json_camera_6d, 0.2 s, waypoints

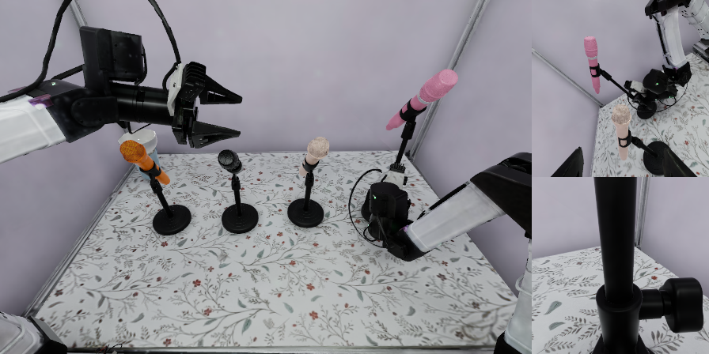R 352 38 689, 48 -43 76, 88 26 -40, 16. L -57 -106 411, 98 7 19, -3 98 -22, 61. Camera 579, -1 -77 -64
{"right": {"position": [0.352, 0.038, 0.689], "rotation": [0.020, -0.864, -0.504, 0.879, 0.255, -0.402], "gripper": 0.016}, "left": {"position": [-0.057, -0.106, 0.411], "rotation": [0.198, -0.206, -0.958, -0.032, 0.976, -0.216], "gripper": 0.061}}

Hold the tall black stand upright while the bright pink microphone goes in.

{"right": {"position": [0.346, 0.022, 0.684], "rotation": [0.028, -0.813, -0.582, 0.888, 0.287, -0.358], "gripper": 0.000}, "left": {"position": [-0.057, -0.106, 0.411], "rotation": [0.197, -0.206, -0.958, -0.032, 0.976, -0.216], "gripper": 0.060}}
